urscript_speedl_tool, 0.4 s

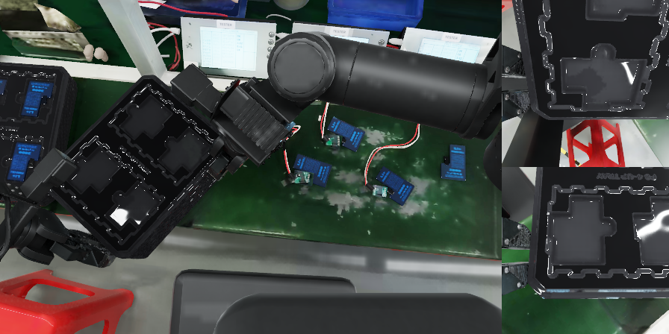R -48 737 181, -25 97 -5, 64 20 75, 16. L -252 742 21, 50 84 -20, 65 -51 -56, 16. Camera 844, 0 97 23, 100 0 0

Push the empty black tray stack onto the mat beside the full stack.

speedl(in_tool([0.025, 0.014, 0.000, -0.08, 0.01, -0.12]), a=5) # right
rq_move(217) # right
speedl(in_tool([0.013, 0.001, 0.001, 0.05, 0.08, -0.08]), a=5) # left
rq_move(216) # left
